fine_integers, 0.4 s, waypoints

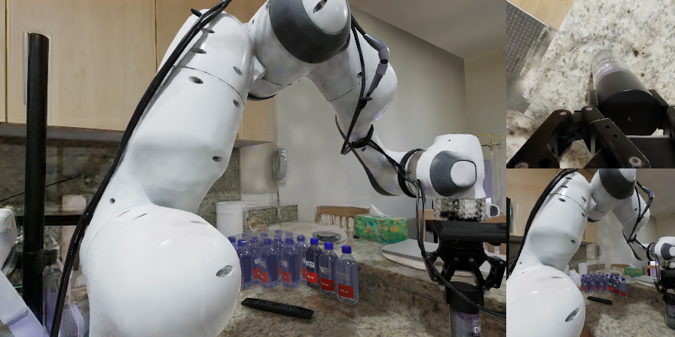R 608 -117 146, 1 0 -100, -49 87 0, 52. Camera -79 -286 417, 62 79 3, 79 -62 -3
60779,-11656,14596,-7895,30348,-42,5186

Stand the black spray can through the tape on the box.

59645,-9491,19010,-7906,30399,-128,1161
